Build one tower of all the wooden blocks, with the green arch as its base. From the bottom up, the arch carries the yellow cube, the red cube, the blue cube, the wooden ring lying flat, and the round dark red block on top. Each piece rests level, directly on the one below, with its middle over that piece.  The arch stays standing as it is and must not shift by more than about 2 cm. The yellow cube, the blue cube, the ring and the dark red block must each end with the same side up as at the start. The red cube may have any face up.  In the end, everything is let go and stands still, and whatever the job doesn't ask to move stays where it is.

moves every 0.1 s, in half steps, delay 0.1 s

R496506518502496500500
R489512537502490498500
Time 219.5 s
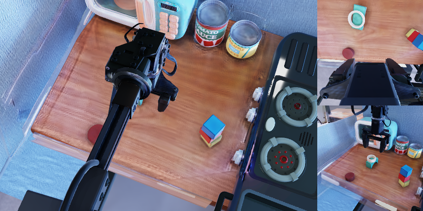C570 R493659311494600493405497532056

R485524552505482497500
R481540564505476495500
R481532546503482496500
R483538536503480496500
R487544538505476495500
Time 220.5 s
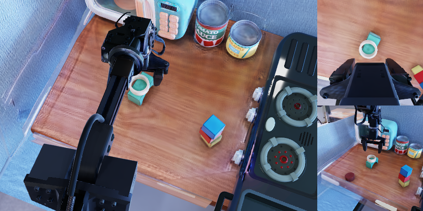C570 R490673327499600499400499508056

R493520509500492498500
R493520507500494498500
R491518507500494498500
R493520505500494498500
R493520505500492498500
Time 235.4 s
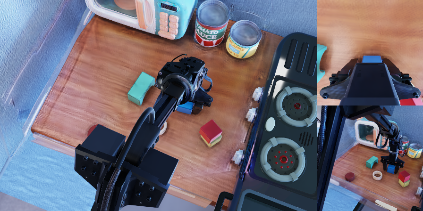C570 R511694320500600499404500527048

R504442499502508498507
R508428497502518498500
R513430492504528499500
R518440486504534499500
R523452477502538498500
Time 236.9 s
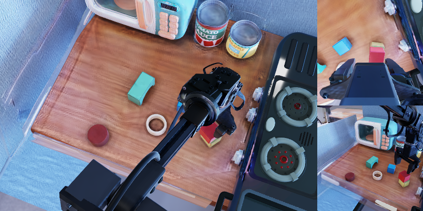C570 R522676305499600498435501576055

R511506491502510498500
R506508497502506498500
R505512497500506500500
R505512497500506500500
R505506497
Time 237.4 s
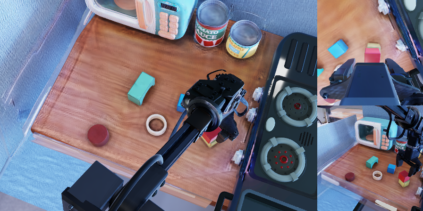C570 R523677305500600500437501578055

R502502498
hold
hold
hold
hold
R503514496
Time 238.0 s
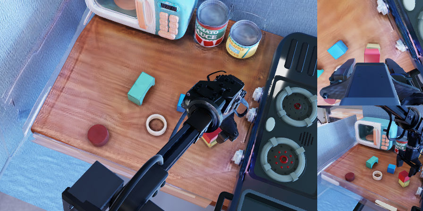C570 R523677305500600500438501579055

R503526496
R501532494
R499532494
R501528496
R500524498
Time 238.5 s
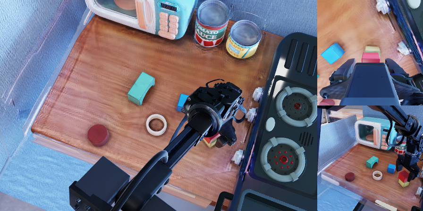C570 R524683304501600500439500579055

R500518498
R500514498
R500508500500500500460
R500504500500500500460
R500500500500500500460
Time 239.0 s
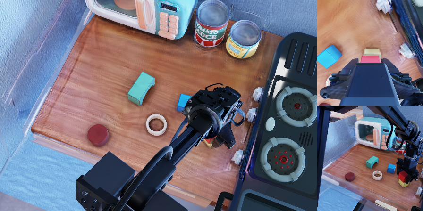C570 R524686304501600500439500579030

R500500500500500500470
R500500500500500500470
R500500500500500500470
R498484498500498500490
R496466497500496500490
R483462490500484500490
R470464484502474498490
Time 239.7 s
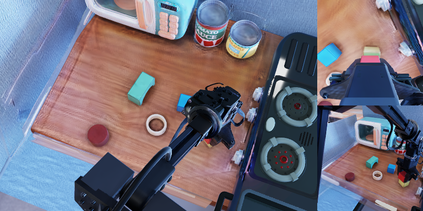C570 R523684303500600500437501578030

R461478478500466498490
R459490476500462500490
R458506480500460500490
R463516487502462498490
R469526488500464500490
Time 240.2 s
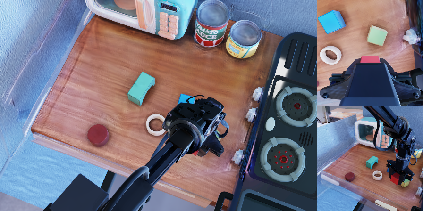C570 R514684296499600499417500556030

R477530493500468500490
R486520498500478500490
R492518499500484500490
R494520499500484498490
R492520499500484500490
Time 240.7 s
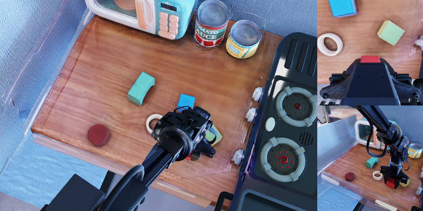C570 R511689295501600501409500541030

R492514499500488500490
R494512501500492500490
R496514501498494500490
R496516501498494500490
R496516501500494500490
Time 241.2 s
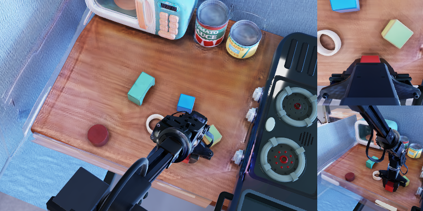C570 R511692295501600501407500536030

R498510502500494500490
R498504502
hold
hold
hold
hold
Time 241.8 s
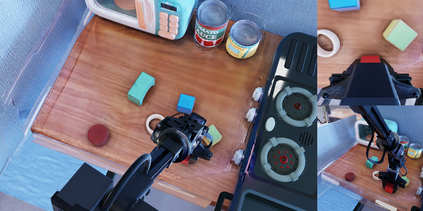C570 R511693295501600501406500535030

R498500502500498500515
R498500502500498500515
R498500500500498500513
hold
hold
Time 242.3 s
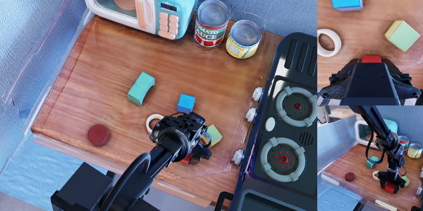C570 R510694295500600501406500534044

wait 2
R502480500
R500462500
R504450503500508500500
R511440508503516496500
R522452513505526497500
